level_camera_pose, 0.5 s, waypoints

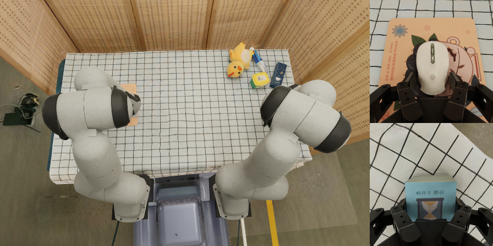R 556 1126 369, 0 100 0, 56 0 -83, 69. L -355 1142 477, -5 86 51, 99 0 10, 59. Camera 1170, 1 95 32, 100 -1 0
R639782342500600500556500417069 L411786369495586551599500510059

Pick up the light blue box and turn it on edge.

R639781342500600500557500418023 L412787368495586550599499510085
